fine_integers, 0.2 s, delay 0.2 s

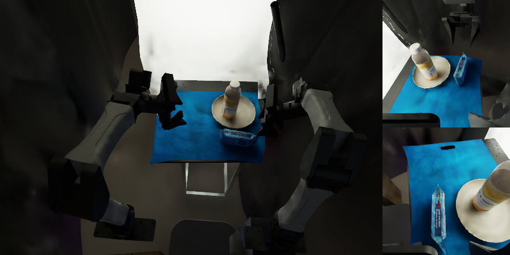R 372 -210 133, 14 71 -69, 99 -16 5, 74. L 346 87 216, 32 -82 -47, -95 -26 -19, 74. Camera -123 27 852, 55 3 -84, 7 -100 1
37200,-21008,13313,-18931,-16517,-8601,7400,34567,8711,21612,17748,-15283,12441,7400

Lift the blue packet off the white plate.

36414,-19966,10884,-18468,-16227,-8017,7400,33891,7645,20181,17043,-15661,11543,7400
